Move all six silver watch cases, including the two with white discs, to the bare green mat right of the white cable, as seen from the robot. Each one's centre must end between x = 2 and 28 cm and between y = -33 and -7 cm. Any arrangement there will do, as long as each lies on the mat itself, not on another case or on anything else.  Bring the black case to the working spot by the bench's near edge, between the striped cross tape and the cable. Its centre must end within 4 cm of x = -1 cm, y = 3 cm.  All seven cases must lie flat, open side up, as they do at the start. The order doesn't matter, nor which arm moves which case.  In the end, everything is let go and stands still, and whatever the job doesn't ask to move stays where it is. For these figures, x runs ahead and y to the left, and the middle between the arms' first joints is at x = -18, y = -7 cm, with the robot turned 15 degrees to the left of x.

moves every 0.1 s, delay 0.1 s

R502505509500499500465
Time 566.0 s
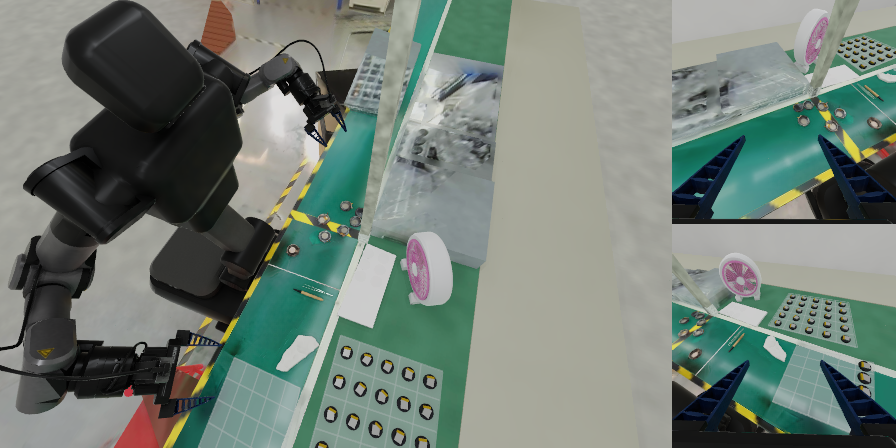C559 R434681261583556505505502400101e339653310 L502683451560559445432500426101e402658471

R505510517499497501465
R507516528499495502478
R509518534499494502500e495498513
R511523542499492503500e496499513
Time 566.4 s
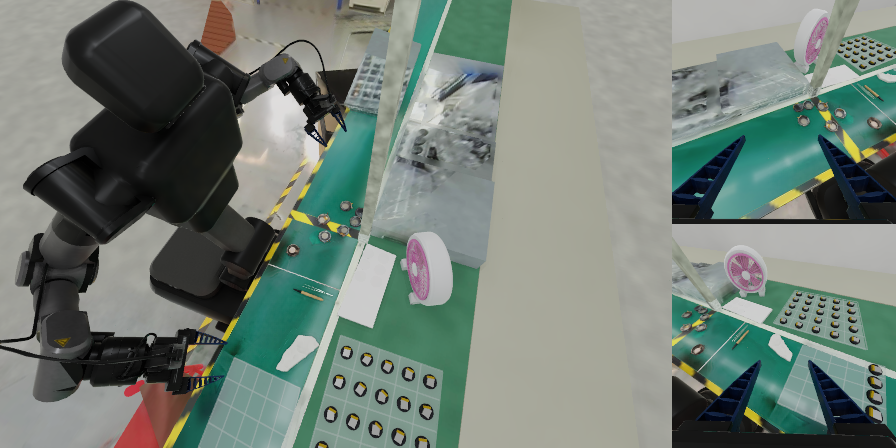C559 R437685269582557508510500400066e339654313 L502683451560559445432500426101e402658471

R512528549498489504500
R515530555498486504500
R516531558498485505500
R516530558498484505500
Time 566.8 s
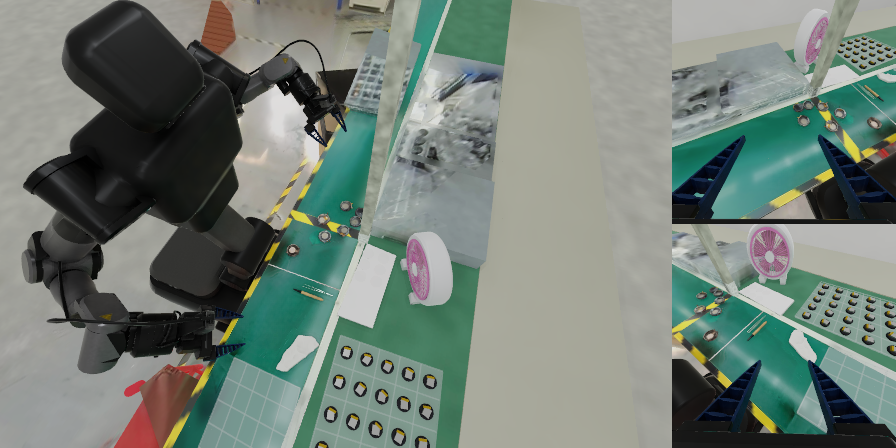C559 R441697288575563519526498403066e339656317 L502683451560559445432500426101e402658471

R517528558498483505500e509508494
R517527558497482506500e512509489
R516526558497482505500
R517523559497482505500
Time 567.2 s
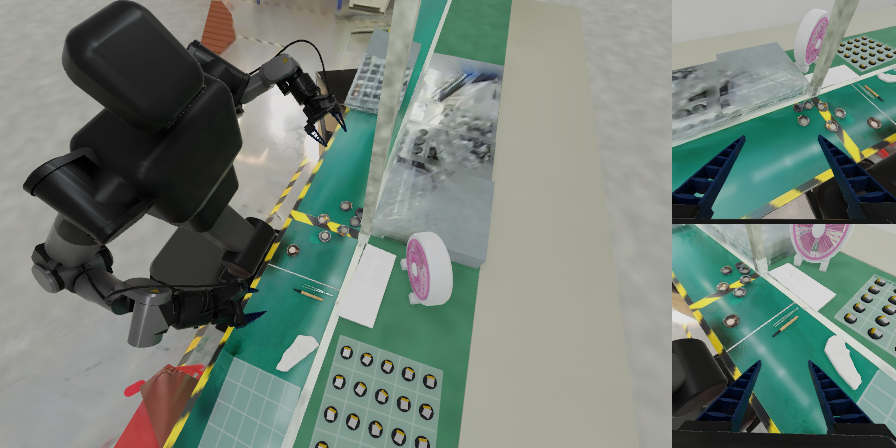C559 R447710311563571532548497412066e344660316 L502683451560559445432500426101e402658471

R517523560497482505500
R519520563498483504500e532519489
R519519564498484505500e537519488
R517517560497484504500
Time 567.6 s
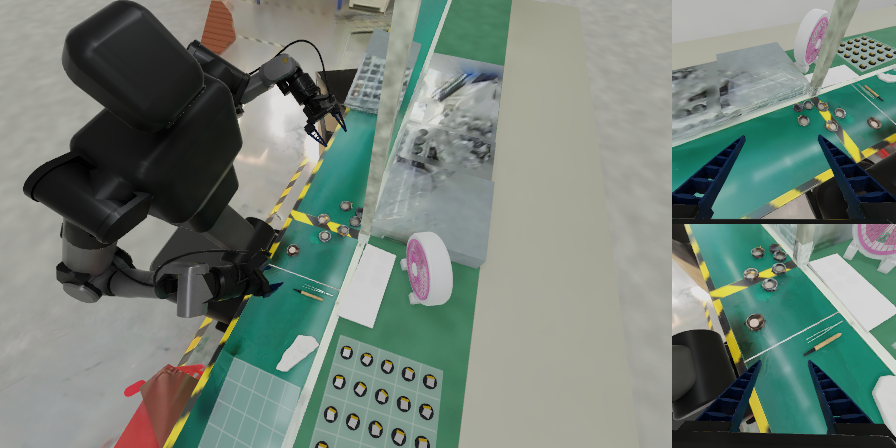C559 R454720335548577541567498426066e355667314 L502683451560559445432500426101e402658471

R517514557498486503500
R515511551499490503500e536513499
R513509544499492502500e533509494
R509508532498493501500
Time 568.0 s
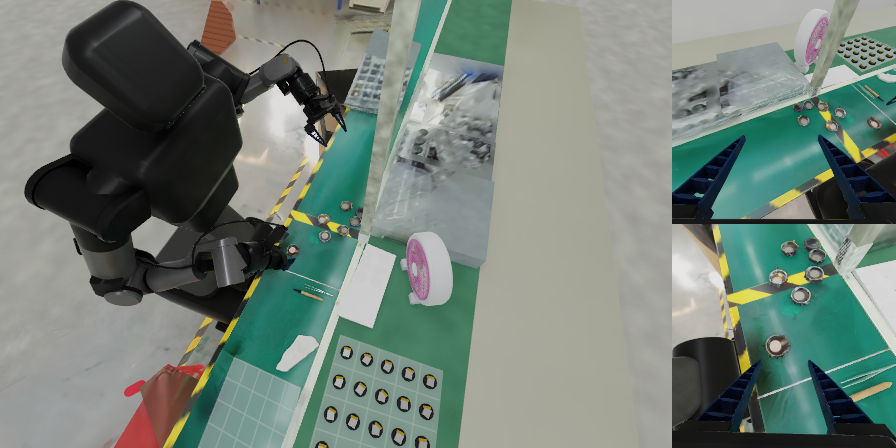C559 R459726356536581546579500438066e370674314 L502683451560559445432500426101e402658471

R508507527499495501500
R505503516e513502495
R501500506e506499490
hold
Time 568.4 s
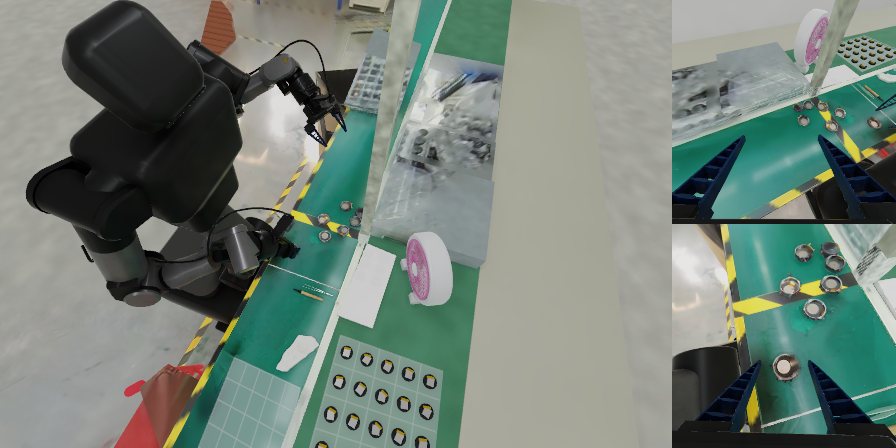C559 R462728365533582547582500442066e377676314 L502683451560559445432500426101e402658471

hold
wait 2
R501507500
R501514500
R499518500
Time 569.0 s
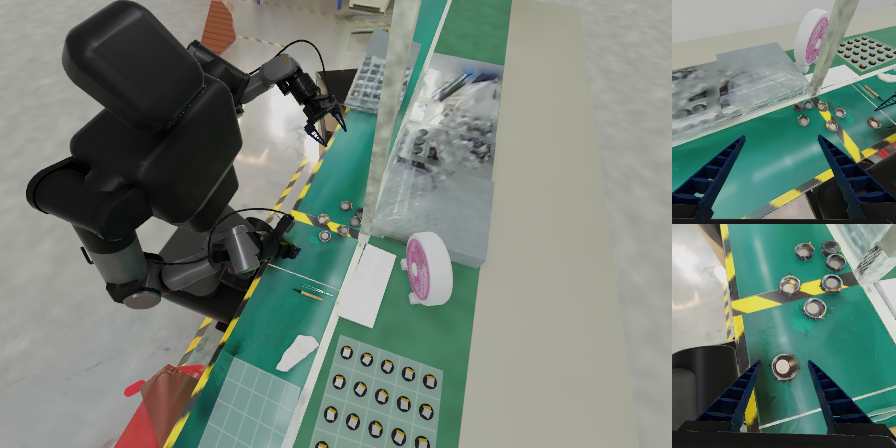C559 R462730365533582547582499443066e378675312 L502683451560559445432500426101e402658471

R499518501e502498490
R499515501e503498489
R499513498
R500509500
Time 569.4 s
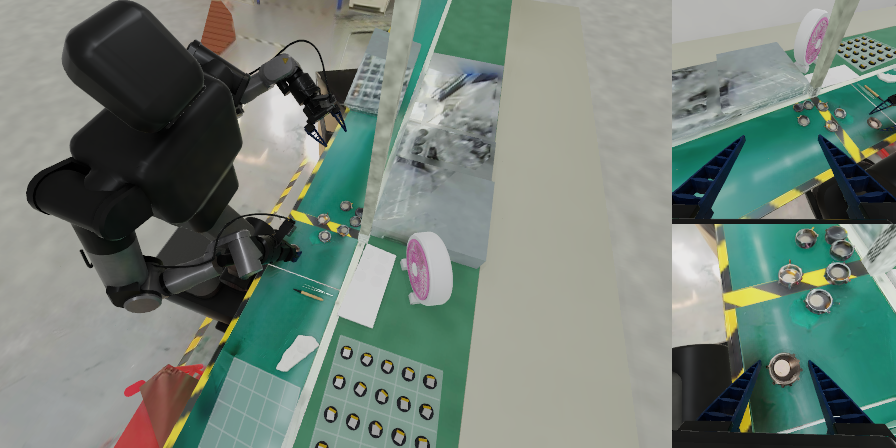C559 R463736365533582547582500443066e378675310 L502683451560559445432500426101e402658471

R499508500
R500504500
hold
hold
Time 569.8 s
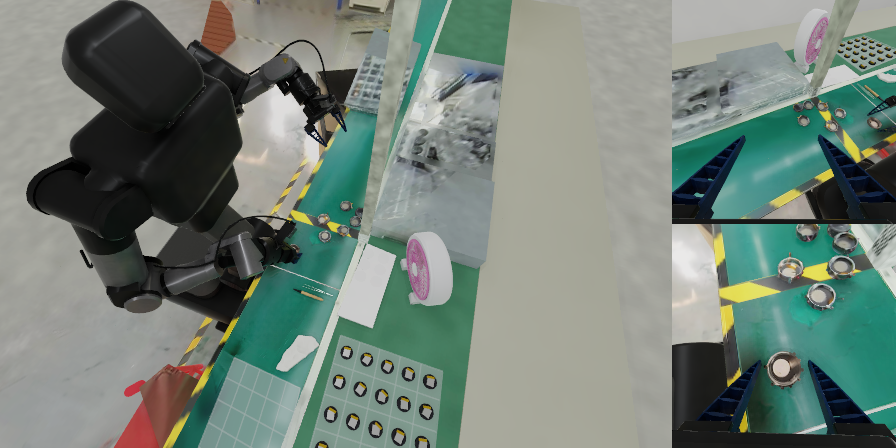C559 R462738365533582547582500443066e378675310 L502683451560559445432500426101e402658471

hold
R500500501500500500460
R500500501500500500460
R500500501500500500460
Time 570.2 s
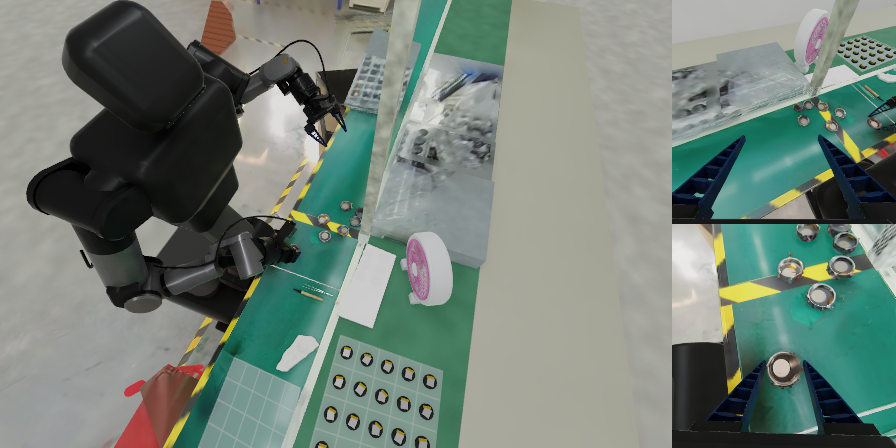C559 R462738365533582547582500443048e378675310 L502683451560559445432500426101e402658471

R500500500500500500460
R500500500500500500460
R500500500500500500460
R500490500
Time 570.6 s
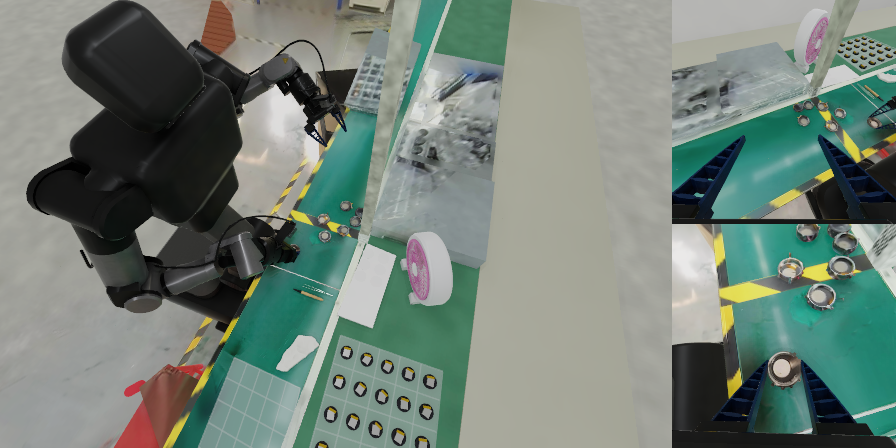C559 R462738365533582547582500443044e378675310 L502683451560559445432500426101e402658471

R499481499
R499477486
R497479473
R495487458
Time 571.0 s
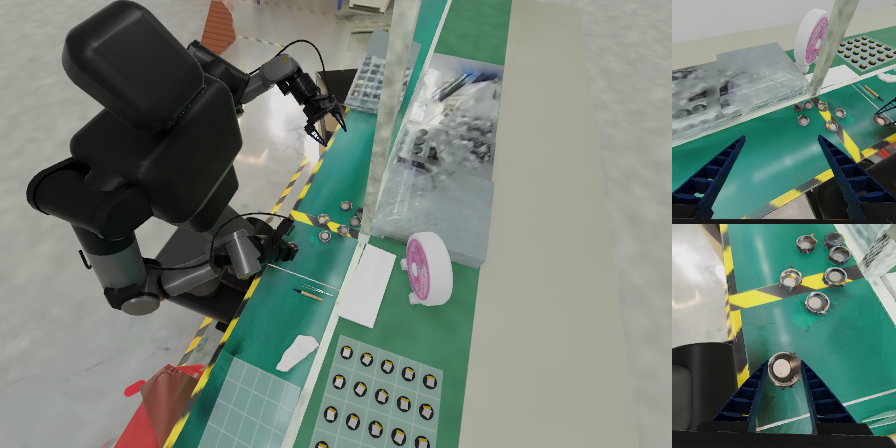C559 R462731362532582548582500443044e377674307 L502683451560559445432500426101e402658471

R493493450
R491498439e484478459
R491500435e483474459
R490502430
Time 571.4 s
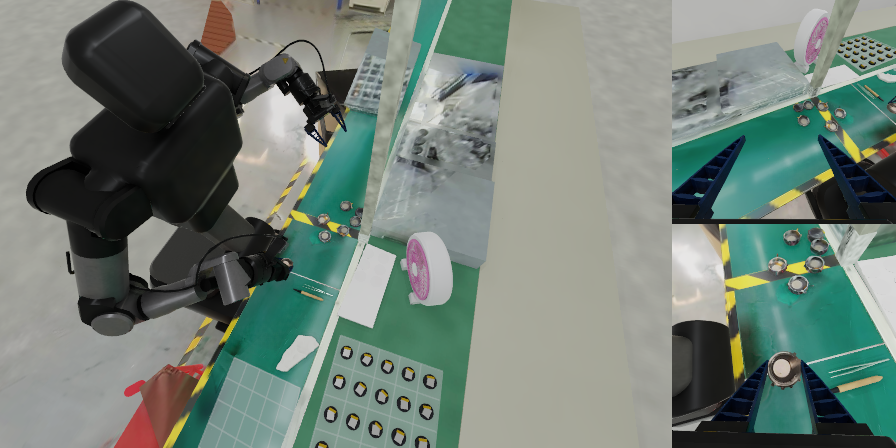C559 R459728343533581548583500444044e373667294 L502683451560559445432500426101e402658471

R489502429
R488502429
R488501430
R490502436
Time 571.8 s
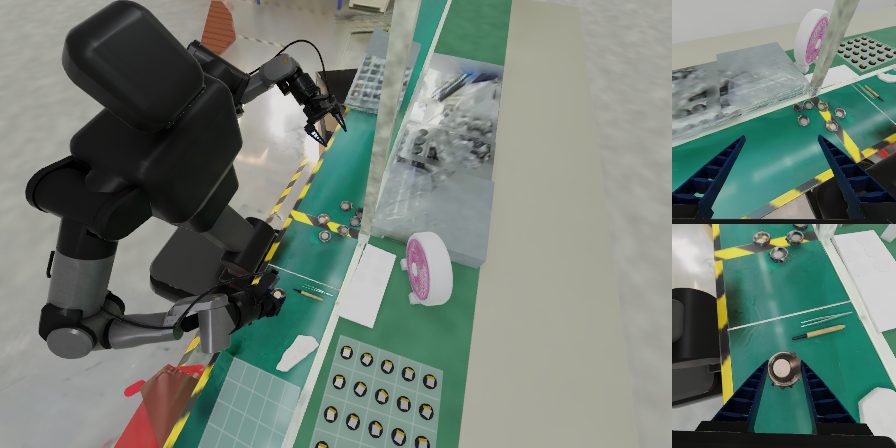C559 R455728316533581548583500444044e368657282 L502683451560559445432500426101e402658471

R491503442
R492508452
R493512459
R497516474
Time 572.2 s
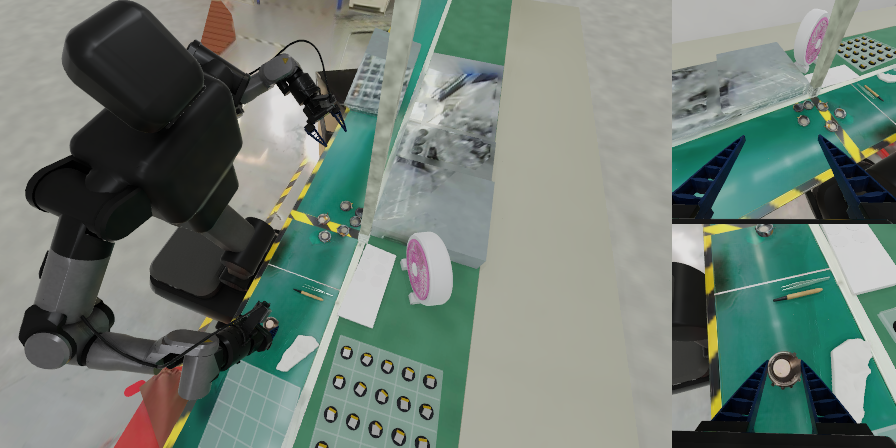C559 R451730295533582547583500444044e367652277 L502683451560559445432500426101e402658471

R499519484
R500516496
R500512500
R501506501
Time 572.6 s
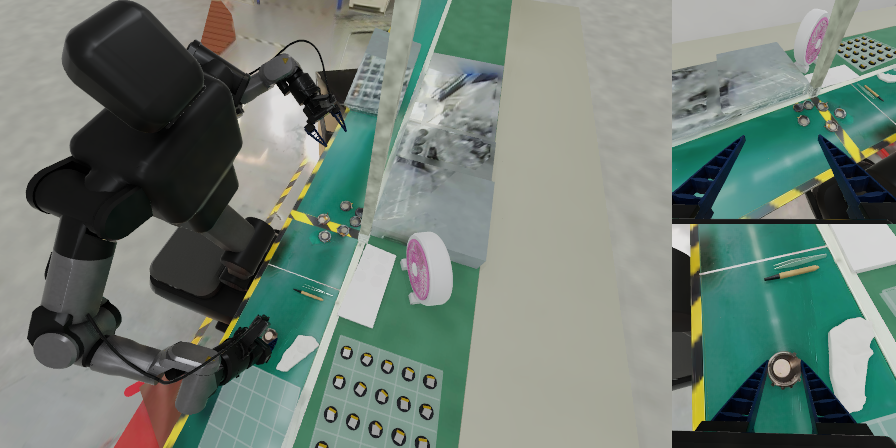C559 R450737289533582547582500443044e370654277 L502683451560559445432500426101e402658471

R501502500
hold
hold
hold
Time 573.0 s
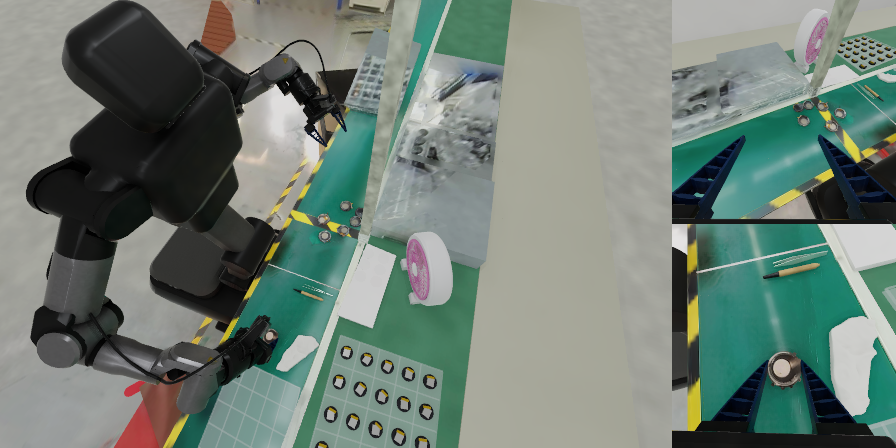C559 R450738289533582547582500443044e370654277 L502683451560559445432500426101e402658471

hold
R500501500500500500522
R500500500500500500522
R500500500500500500519
hold
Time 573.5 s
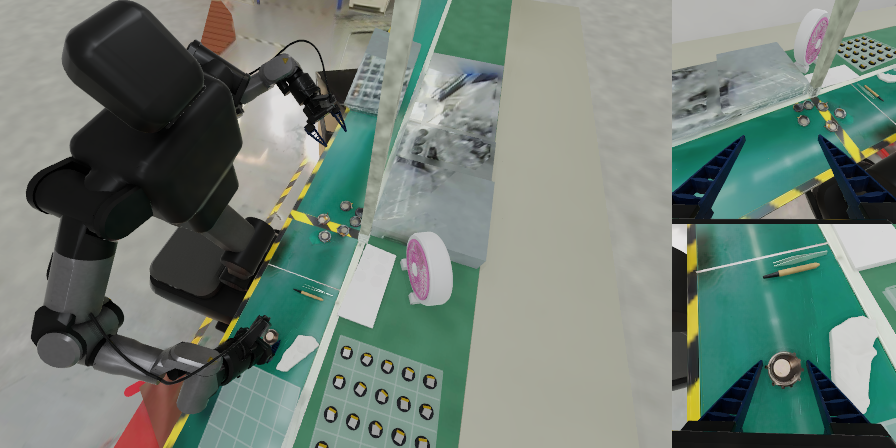C559 R450738289533582547582500443063e370654277 L502683451560559445432500426101e402658471

hold
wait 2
R500490501
R501480502
R506477512
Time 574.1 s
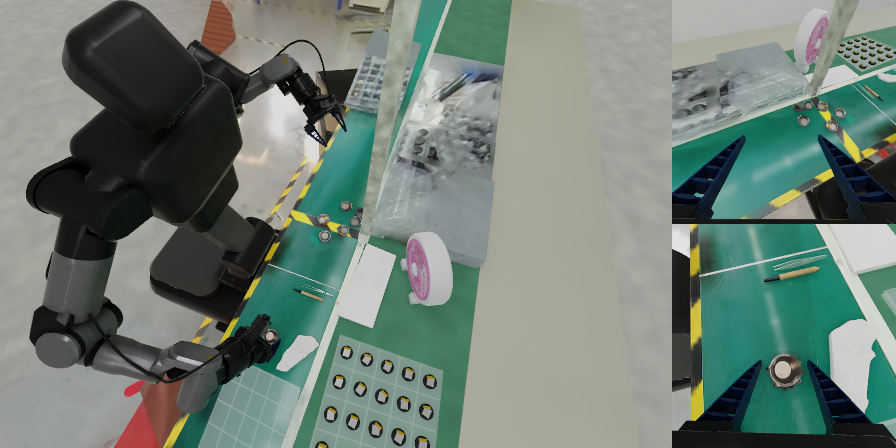C559 R451735290533582547582500443065e370654277 L502683451560559445432500426101e402658471

R511479525
R517487540
R521494549
R527497559
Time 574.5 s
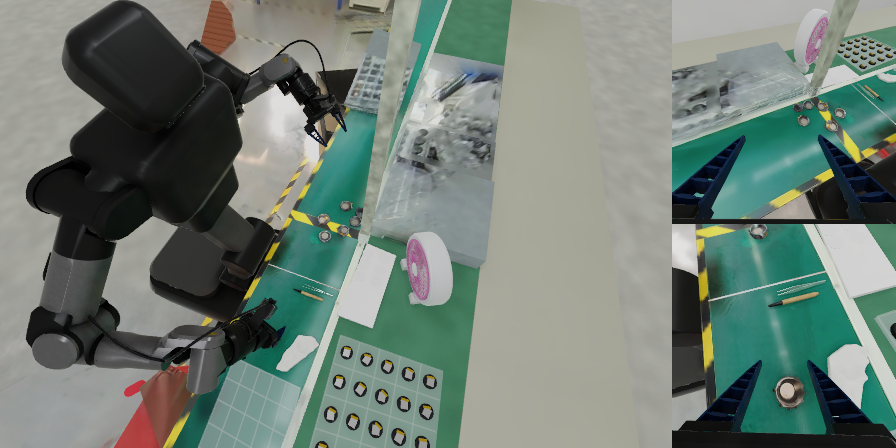C559 R456729301533583546581500442065e371654278 L502683451560559445432500426101e402658471

R529499562
R530499564
R529499564
R529499564
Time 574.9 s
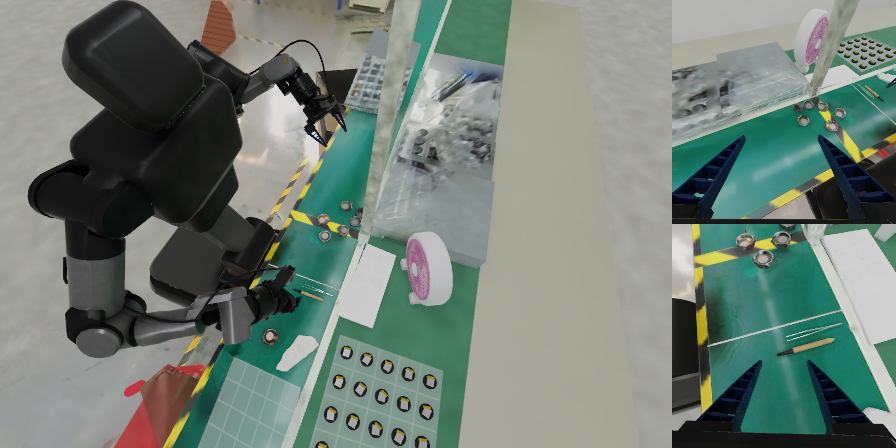C559 R467730325533583546581500442065e380663285 L502683451560559445432500426101e402658471

R529499564
R529499563
R528499563
R526499560
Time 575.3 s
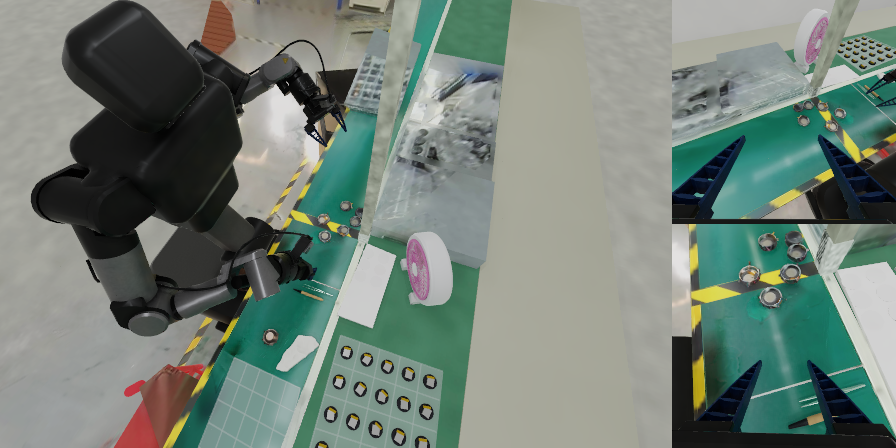C559 R479730350533582546582500442065e394671298 L502683451560559445432500426101e402658471

R525500557
R522500548
R519499542
R515500532e524495510
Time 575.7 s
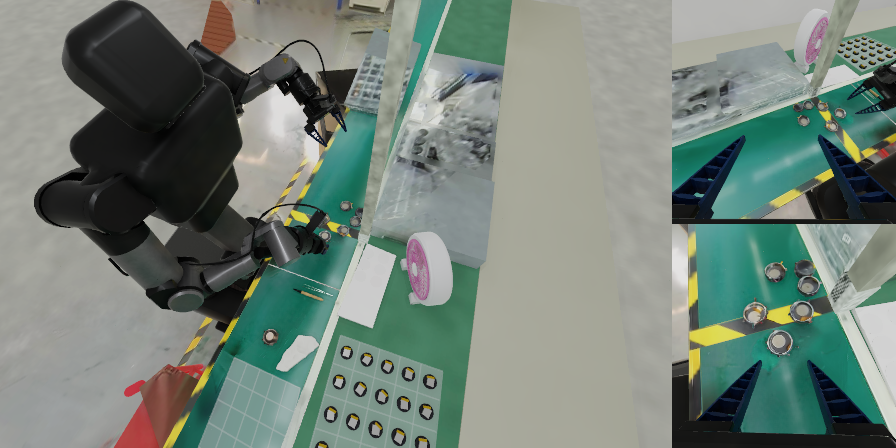C559 R488730372533582547582500443065e407674311 L502683451560559445432500426101e402658471

R511500526e523493503
R506501511
R502500503
hold
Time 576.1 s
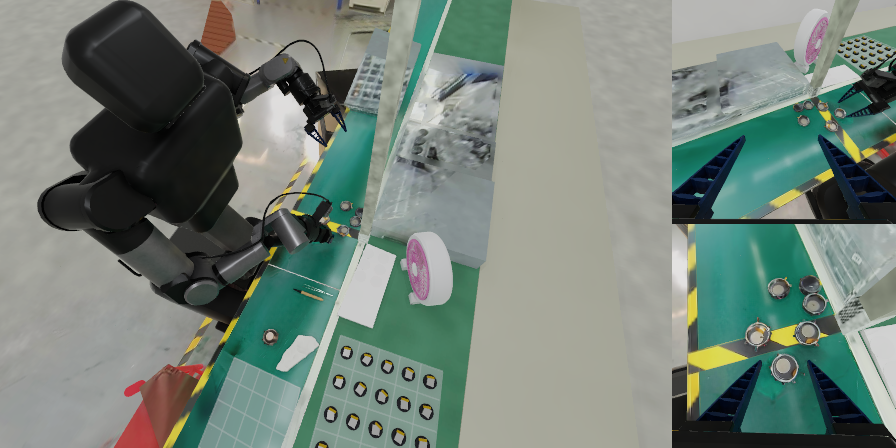C559 R492730380533582547582500443065e414672314 L502683451560559445432500426101e402658471

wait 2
R500508500
R500516500
R498517500
R497515499e504497491
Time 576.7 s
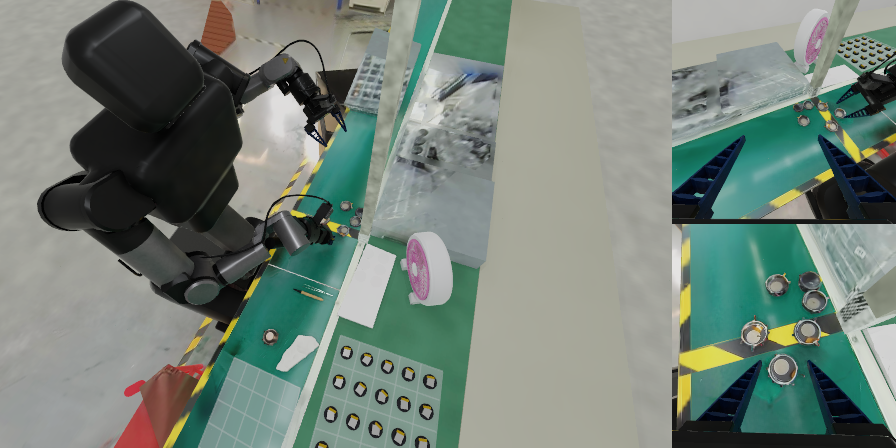C559 R493734380533582547582499443065e414672314 L502683451560559445432500426101e402658471

R498511500e506495489
R500510496
R500505498
R499502499
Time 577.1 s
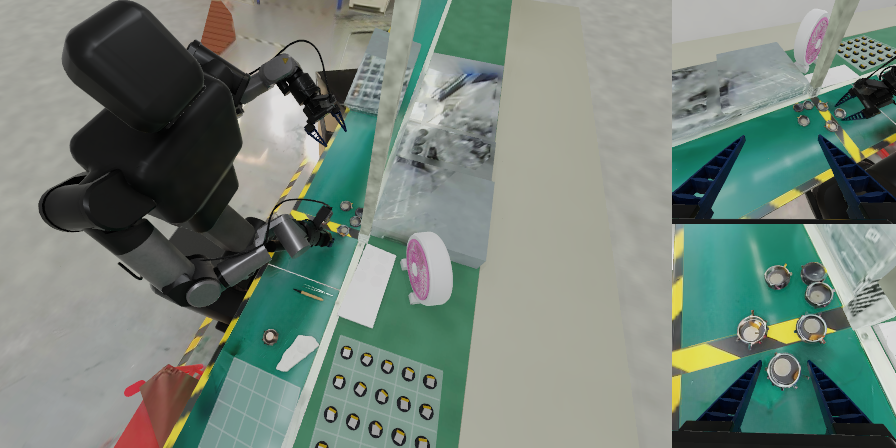C559 R492738380533582547582500443065e415671312 L502683451560559445432500426101e402658471

hold
hold
R500500499500500500460
R500500499500500500460
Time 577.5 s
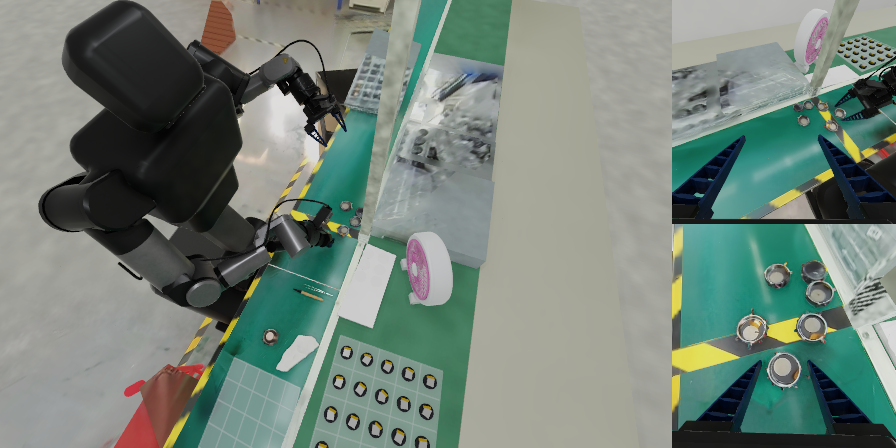C559 R492738380533582547582500443058e415671312 L502683451560559445432500426101e402658471

R500500499500500500460
R500501499500500500460
R500501499500500500460
R500500499500501500460
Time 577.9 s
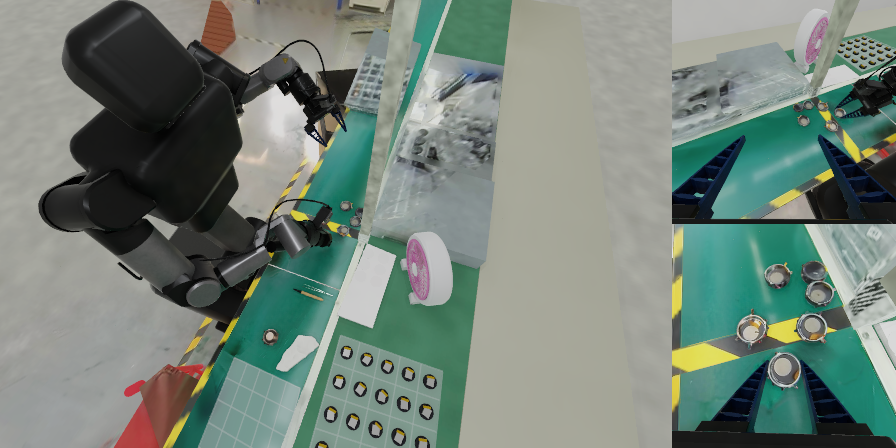C559 R492738380533582547582500443044e415671312 L502683451560559445432500426101e402658471

R499491499
R499483499
R495479490
R489479481e492495474
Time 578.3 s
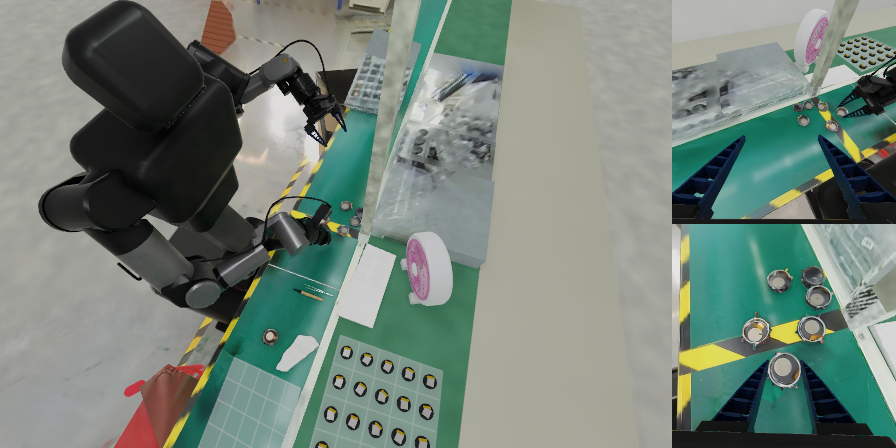C559 R491733380533582547582500443044e414671310 L502683451560559445432500426101e402658471

R480486470e482496467
R474492464
R468498456
R465500452
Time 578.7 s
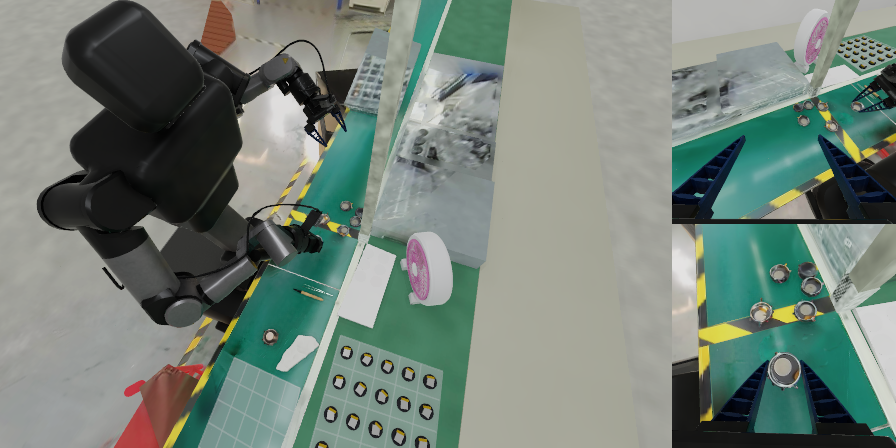C559 R483728368533582547582500443044e406669298 L502683451560559445432500426101e402658471

R463502448
R462501447
R461501446e450478471
R460501446e450474475
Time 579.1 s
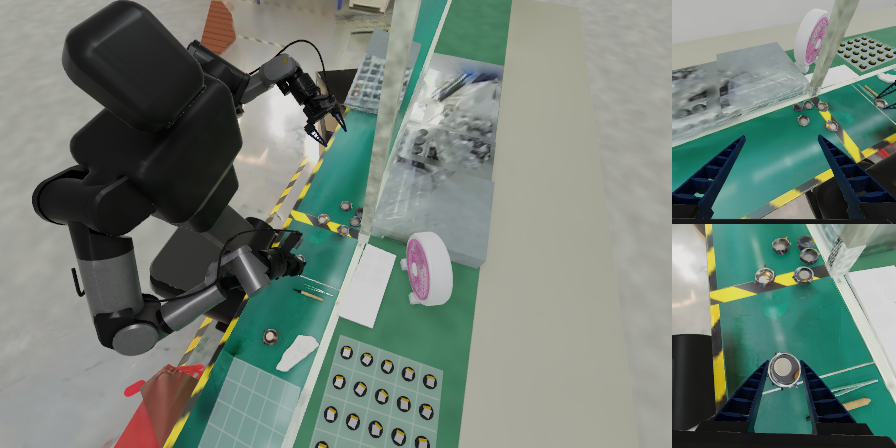C559 R468728347533582547582499443044e389662283 L502683451560559445432500426101e402658471

R460502446
R460502445
R461502446
R462502448
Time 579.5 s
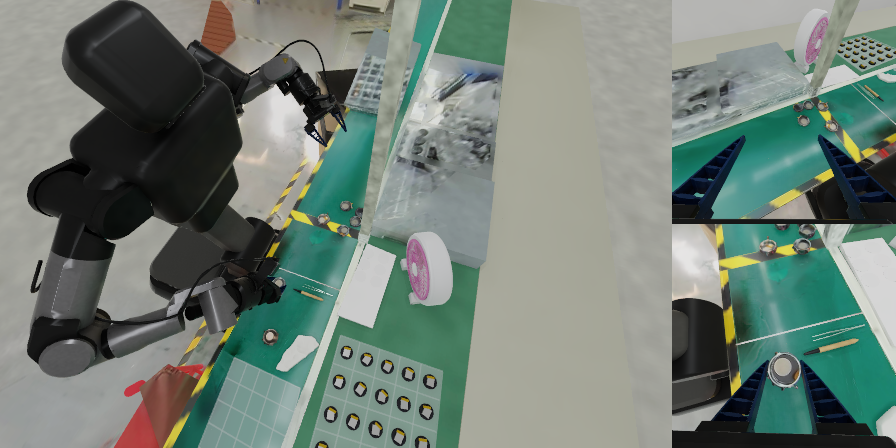C559 R453727326534581548582499443044e371648272 L502683451560559445432500426101e402658471

R465504452e474467491
R468506456e478475497
R474510465
R478515469
